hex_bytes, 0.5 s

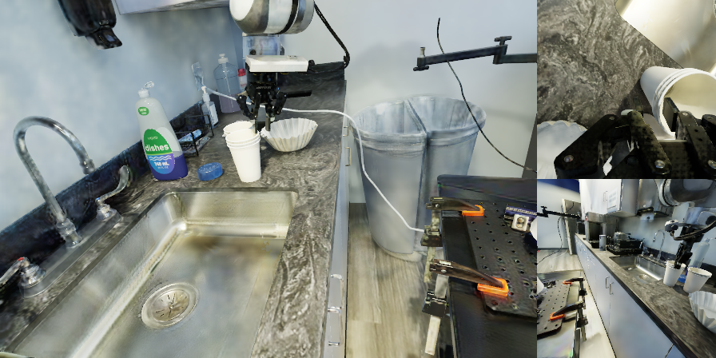R -57 259 771, -16 98 -9, -91 -18 -37, 30. Camera 391, -7 47 88, 99 15 0

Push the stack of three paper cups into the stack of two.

7FD7FD8C87F98097FEA79
